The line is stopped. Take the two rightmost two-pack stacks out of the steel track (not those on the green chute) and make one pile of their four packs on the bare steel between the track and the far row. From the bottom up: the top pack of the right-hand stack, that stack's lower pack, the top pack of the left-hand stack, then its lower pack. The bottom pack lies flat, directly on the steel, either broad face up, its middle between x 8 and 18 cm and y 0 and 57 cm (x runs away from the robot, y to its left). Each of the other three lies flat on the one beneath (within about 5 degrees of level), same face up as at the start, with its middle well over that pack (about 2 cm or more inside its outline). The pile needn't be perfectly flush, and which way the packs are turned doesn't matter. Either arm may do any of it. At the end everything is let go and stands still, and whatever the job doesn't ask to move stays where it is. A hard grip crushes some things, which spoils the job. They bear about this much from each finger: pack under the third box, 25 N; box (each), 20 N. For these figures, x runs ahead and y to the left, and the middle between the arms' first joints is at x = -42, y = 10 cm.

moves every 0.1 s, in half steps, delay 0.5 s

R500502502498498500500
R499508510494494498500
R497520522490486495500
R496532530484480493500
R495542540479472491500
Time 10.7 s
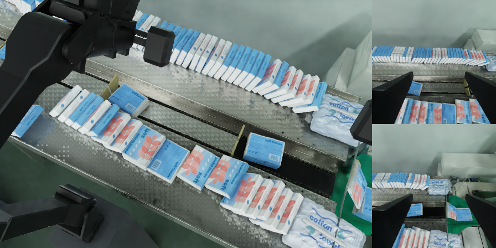C561 R591607308534562571590501457087 L478607359534562571591498458086

R491552547475466490500
R487564551473460488500
R485574555471456488500
R484582557471450490500
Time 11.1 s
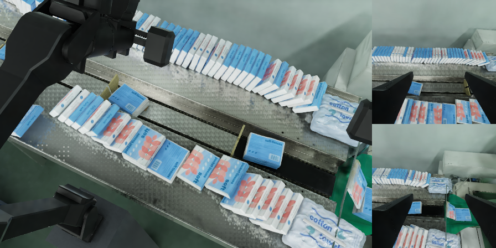C561 R590612313528567569594494467086 L478607359534562571591498458086

R479588555473446490500
R475598552473444492500
R471604548474442494500
R471608544476440496500
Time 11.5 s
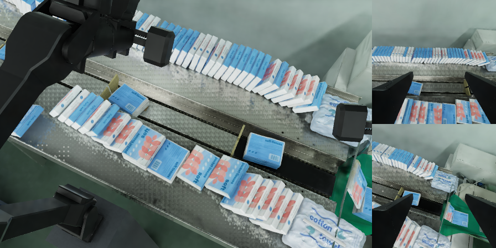C561 R588626323515578561599483497086 L478607359534562571591498458086

R466610538480440497500
R464612530482442499500
R461610522484444503500
R463604516488446505500
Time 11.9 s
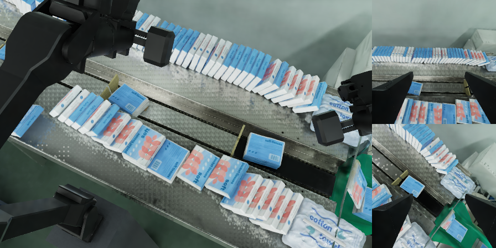C561 R582647332496588547590483539086 L478607359534562571591498458086

R465598510490448507500
R466590504492454506500
R466582500492460506500
R472570498494466506500
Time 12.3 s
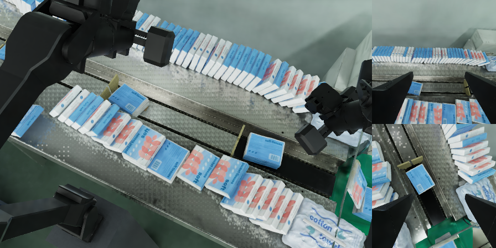C561 R575670337479593531568491573086 L478607359534562571591498458086

R478554497496472506500
R484540497498480506500
R490522499500490504500
R494506500
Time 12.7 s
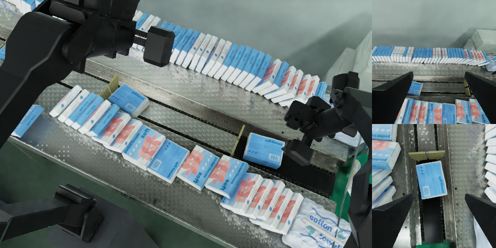C561 R569687337468593518545498589086 L478607359534562571591498458086

hold
hold
hold
hold
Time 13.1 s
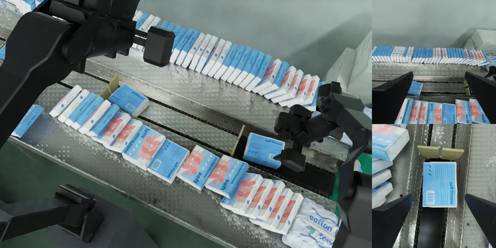C561 R565695336461592511531501595086 L478607359534562571591498458086

hold
L500502504
L497512514496500504500
L494524528491498509500
L491536545487498513500
L486548557485498517500
L480564565481496519500
L474578572475496520500
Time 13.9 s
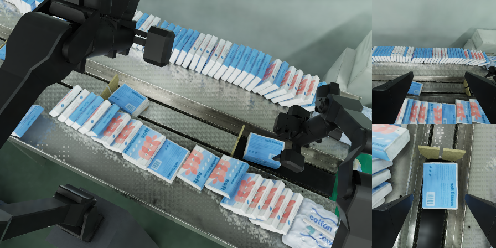C561 R565695336461591512531501595086 L478608360533563570591498459086

L467590574471498520500
L459602575471498520500
L452614571469498520500
L444622566467498518500
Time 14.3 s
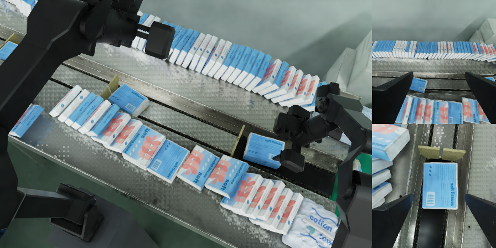C561 R565695336461591512531501595086 L475620372523575562592504461086

L437630558465500516500
L435632546465500512500
L434634534467500510500
L437630522468502508500
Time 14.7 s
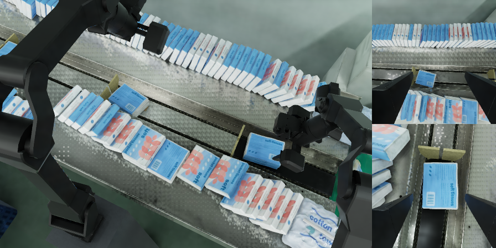C561 R565695336461591512531501595086 L466642387511589544592508460086

L441624512470502506500
L444612503472502504500
L452598497476500503500
L461580492480500501500
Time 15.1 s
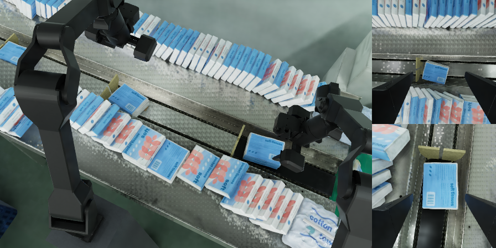C561 R565695336461591512531501595086 L454665394504597524591506459086

L472558494486500501500
L484532497492500500500
L492512499
hold
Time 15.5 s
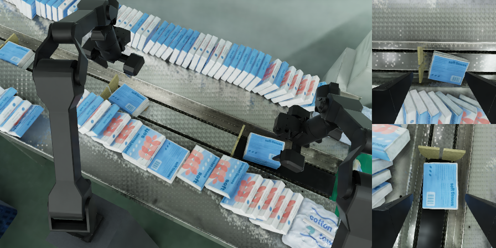C561 R565695336461591512531501595086 L443688394501600504591501458086

hold
hold
hold
L500502498500502500460
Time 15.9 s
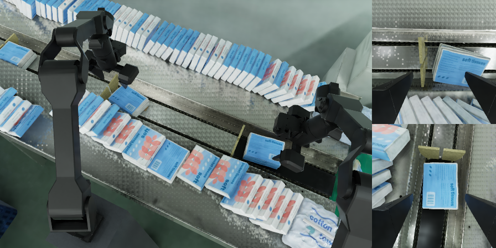C561 R565695336461591512531501595086 L439696393501600497591498458086

L498506496500502500460
L500506496502502500460
L502504496502502500460
L500506496500502500473
L498506496500502500488
